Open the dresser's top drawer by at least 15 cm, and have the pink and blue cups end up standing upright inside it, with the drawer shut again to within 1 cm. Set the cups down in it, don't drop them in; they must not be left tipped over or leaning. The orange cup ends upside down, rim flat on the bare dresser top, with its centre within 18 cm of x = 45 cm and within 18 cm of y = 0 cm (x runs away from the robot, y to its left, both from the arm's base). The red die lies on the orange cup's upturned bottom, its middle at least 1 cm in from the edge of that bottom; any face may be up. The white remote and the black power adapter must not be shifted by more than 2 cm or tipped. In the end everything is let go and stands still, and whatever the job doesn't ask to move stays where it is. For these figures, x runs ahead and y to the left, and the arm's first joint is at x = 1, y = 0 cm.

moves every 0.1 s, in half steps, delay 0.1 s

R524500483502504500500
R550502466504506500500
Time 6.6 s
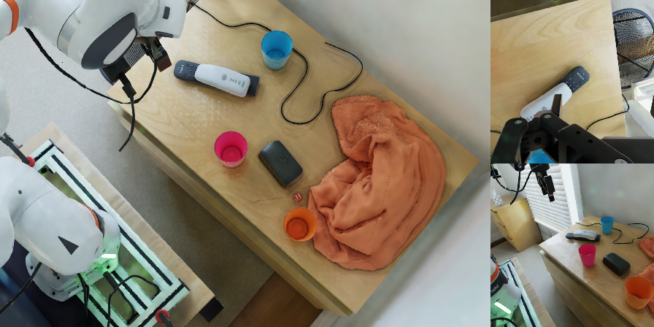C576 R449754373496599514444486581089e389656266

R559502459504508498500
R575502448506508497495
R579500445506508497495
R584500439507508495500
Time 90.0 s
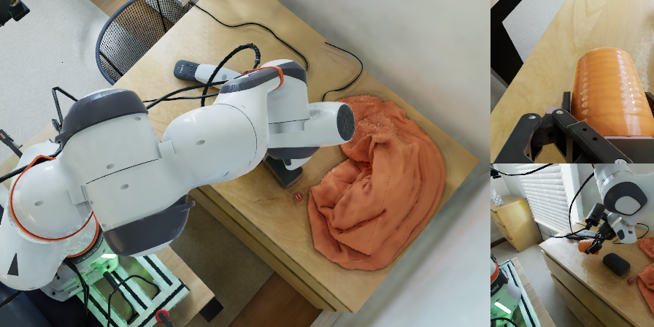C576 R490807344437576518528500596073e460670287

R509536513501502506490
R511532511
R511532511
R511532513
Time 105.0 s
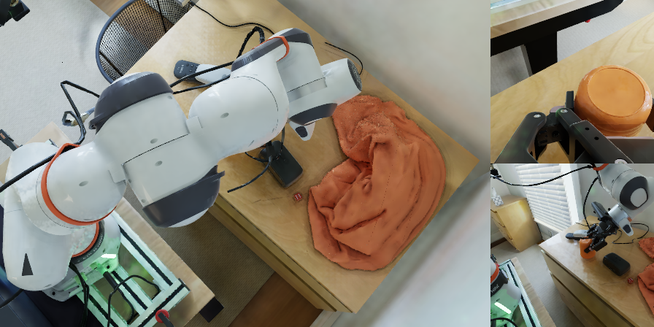C576 R485805342424563486478496598067e468680298

R490524483486496512490
R490526483487496511490
R490528481487494511490
R490530481487494511490
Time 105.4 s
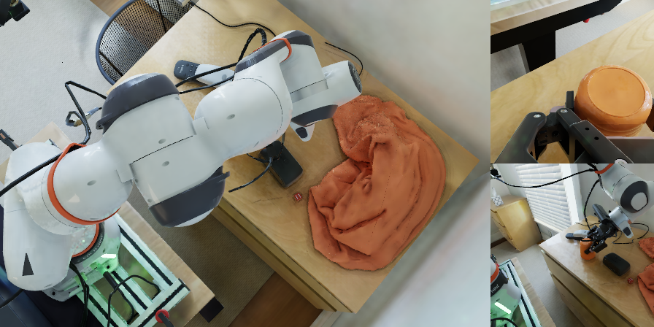C576 R485807343423562486479496598067e470682298

R490528481487494511490
R492524481487494509490
R492520479487494509490
R492518479487494509490
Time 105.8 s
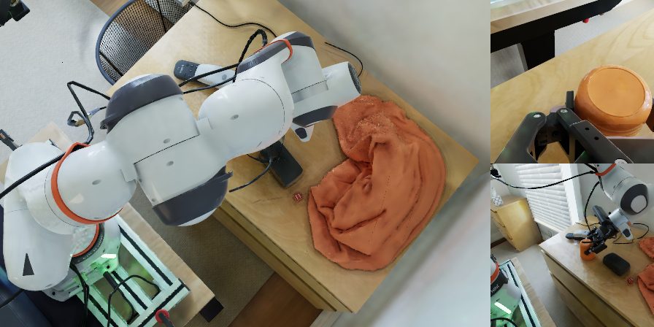C576 R485808343422561486479495598067e471683298

R493518477487494509490
R491518477487494509490
R491518477487494509490
R490516479487494509490
R490516479487494509490
R490516479487494509490
R490516479487494509490
R490516479487494509490
R492514481487496507490
R495514487489498505490
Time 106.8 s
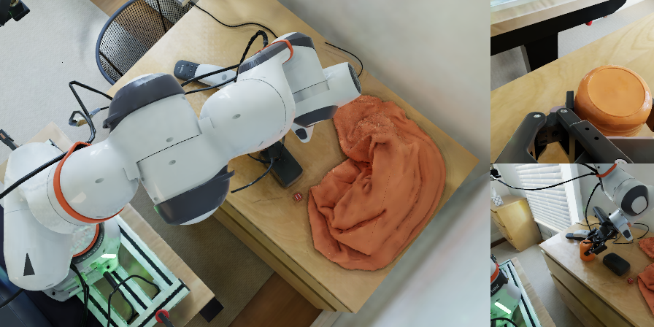C576 R484809342421559483477497597067e472684299

R497514492494500501490
R497514492
R497514492
R497514492
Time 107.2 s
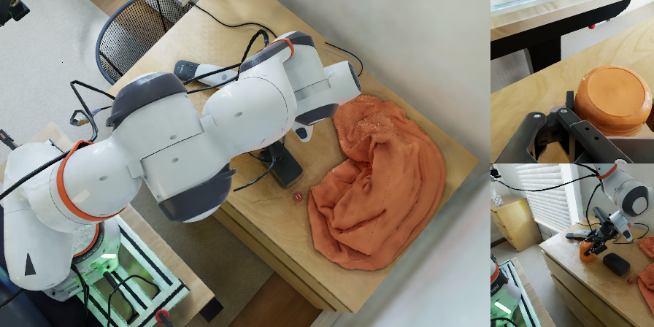C576 R484809342421558482476498597067e472685300

R497512492
R497512492
R497512492
R497512492
R497512492
R497512492
R497512492496500500523
R499512492498500500523
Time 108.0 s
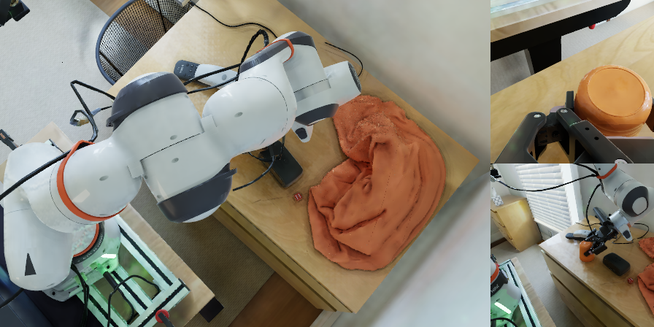C576 R484809342421558481477499597067e473686300

R499512494498500500523
R498508500500500500515
R501500506500500498506
R505494511
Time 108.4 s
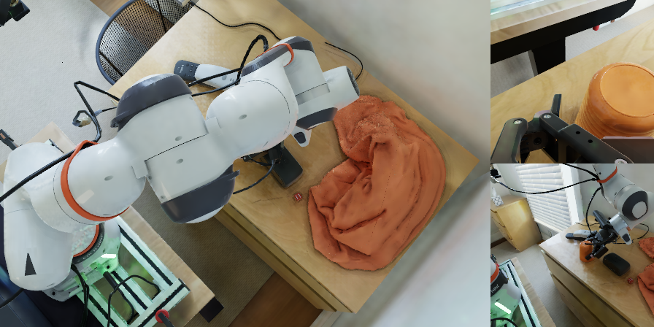C576 R483812339420556480476501597089e474687300

R507490513
R507490513
R507490513
R505490511
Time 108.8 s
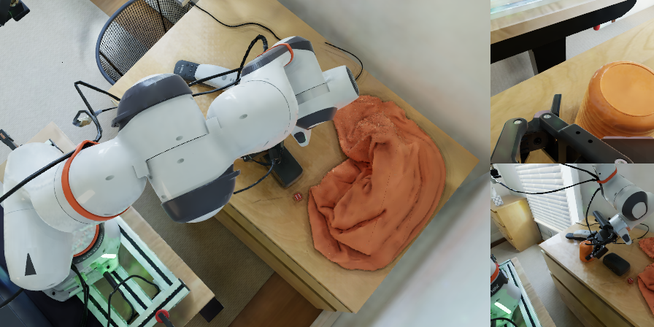C576 R483812339420556479475501597089e474687300

R503490508
R501490506
R511460507504502486500
R521428511507502473500
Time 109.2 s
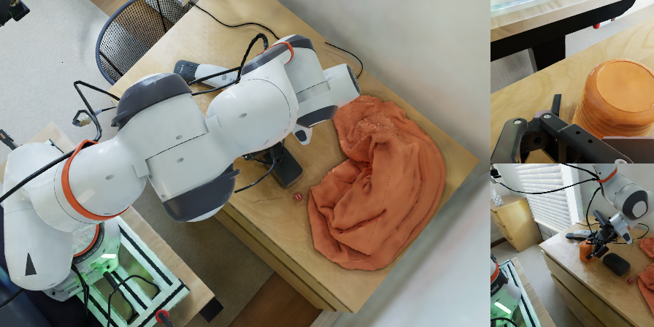C576 R484812340421557479475500597089e473686300

R532388506507508461500
R530354498505514454500
R531376475501526454492
R532412453497536455492
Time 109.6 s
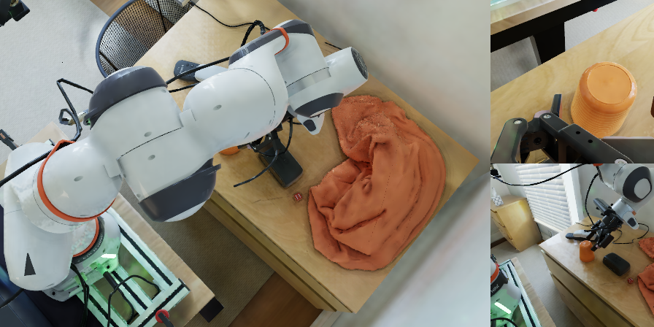C576 R492799342431570483478502597088e465677299

R533458440495544459487
R534486432494548463493
R538500434494550465487
R540500436494550467493
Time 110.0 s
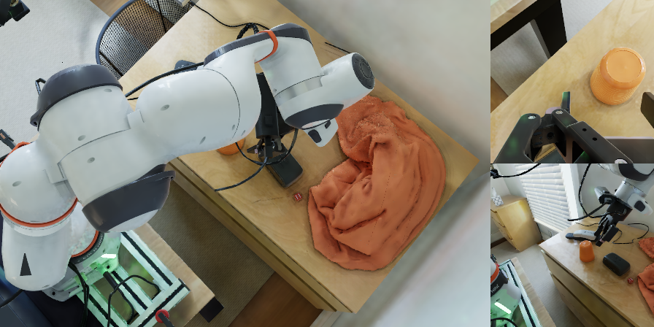C576 R501792334445583492497508600073e452665294

R541496440494548465487
R543492443492548465493
R543490443492548463487
R543488443492548463493
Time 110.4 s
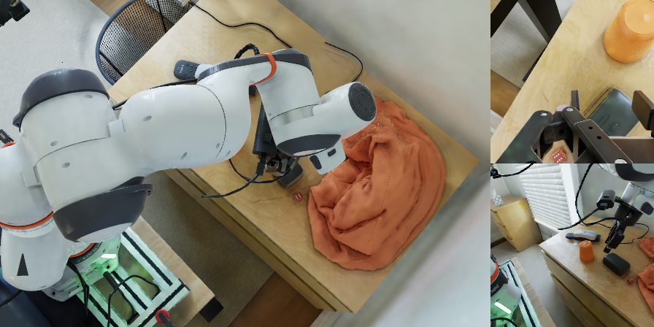C576 R511793325459591499521511597057e447662291

R543488441492548463487
R544490439492548465492
R546490437492548465487
R546492435492546465492
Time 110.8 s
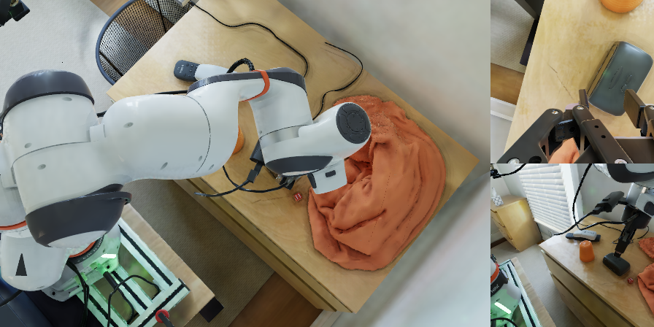C576 R521793317476597502545509589042e442659289

R539512440492542467491
R526526449491536471500
R515536459493530475500
R503530474494522483500
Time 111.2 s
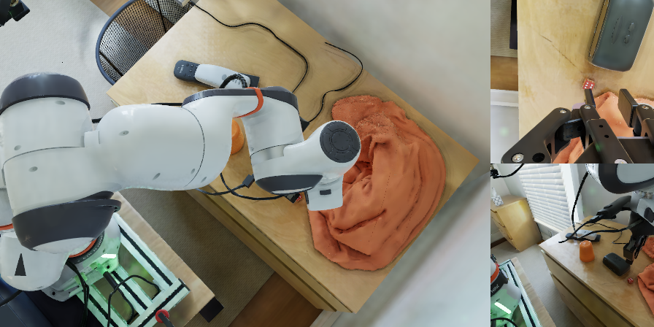C576 R529795310493600502563503578032e440658288

R498530484497514490500
R495530491498508496500
R495530493500506496500
R495530493
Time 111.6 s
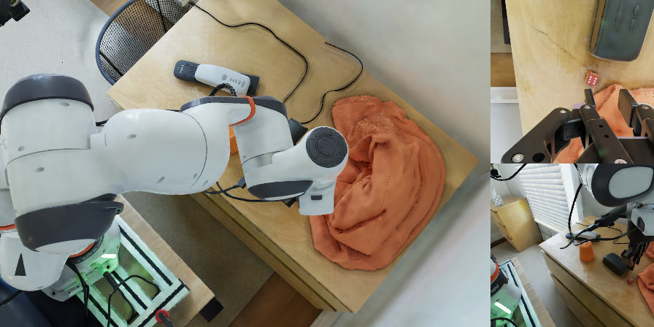C576 R530799308499600500568501573032e441659288

R495528493
R495526493
R495524493
R495524493
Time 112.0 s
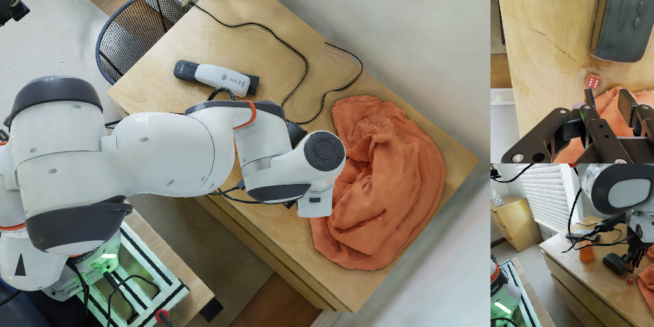C576 R530802307499600501569500572032e444660288

R495518495
R493512495
R493506495
R495504495
